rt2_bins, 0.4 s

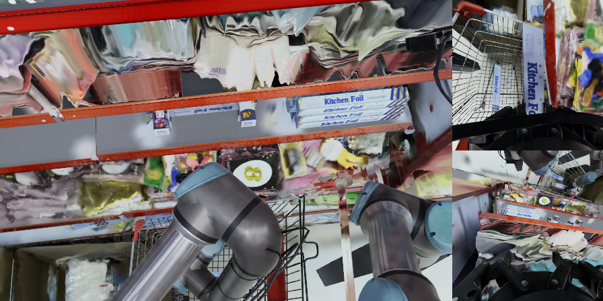R 321 -391 543, 53 -2 -85, 14 99 7, 87. L 321 90 -251, 27 -10 -96, 89 -35 29, 35. Camera 58 162 1226, 32 -16 -94, -45 -89 0

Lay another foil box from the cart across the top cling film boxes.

0 128 128 128 128 128 128 1 144 119 183 114 93 130 254
